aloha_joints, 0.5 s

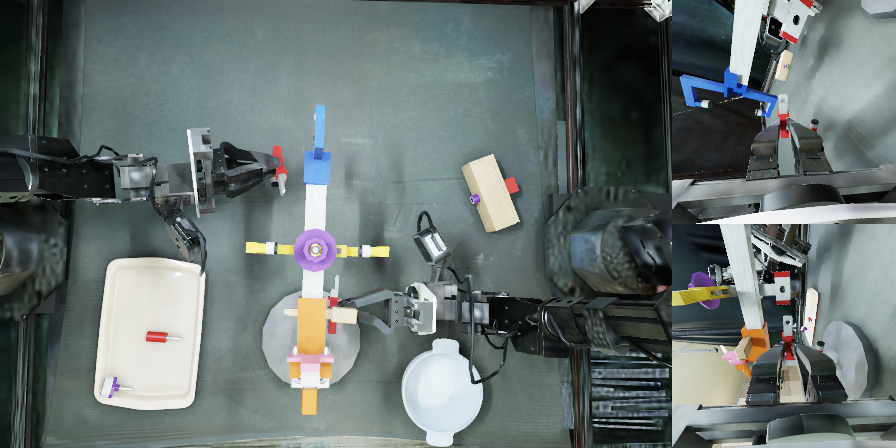R joints 21 20 56 26 -79 86, -76 -38 118, 6 100 1, -2 1 -100, 9. L joints 23 11 58 20 -57 61, 117 55 99, 9 -96 -25, -40 19 -90, 9. Camera -3 -2 699, 7 -5 -100, 0 -100 5
[0.402, 0.189, 1.014, 0.345, -1.003, 1.064, 0.13, 0.371, 0.355, 0.983, 0.457, -1.384, 1.493, 0.13]

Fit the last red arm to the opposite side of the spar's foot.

[0.372, 0.296, 1.037, 0.403, -1.316, 1.413, 0.00, 0.363, 0.361, 0.974, 0.460, -1.388, 1.481, 0.00]
